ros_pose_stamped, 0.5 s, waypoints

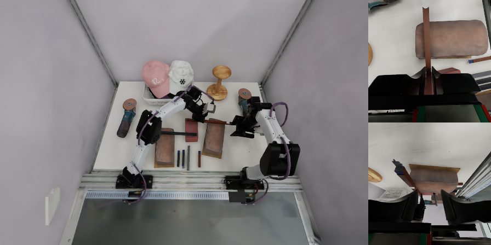R 264 -252 141, 8 15 -99, -99 15 -5, 65. L 354 -90 98, -15 -71 -68, -98 19 2, 14. Camera -178 15 964, 51 2 -86, 1 -100 -1
right_pose: {position: {x: 0.2637, y: -0.2517, z: 0.1408}, orientation: {x: -0.651, y: 0.755, z: 0.031, w: 0.077}}
right_gripper: {position: 0.0653}
left_pose: {position: {x: 0.3536, y: -0.0899, z: 0.0977}, orientation: {x: 0.585, y: -0.707, z: 0.247, w: 0.313}}
left_gripper: {position: 0.0139}

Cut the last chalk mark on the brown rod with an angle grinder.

right_pose: {position: {x: 0.2940, y: -0.2813, z: 0.1608}, orientation: {x: -0.798, y: 0.601, z: -0.051, w: 0.000}}
right_gripper: {position: 0.0661}
left_pose: {position: {x: 0.3537, y: -0.0899, z: 0.0898}, orientation: {x: 0.584, y: -0.710, z: 0.244, w: 0.309}}
left_gripper: {position: 0.0000}
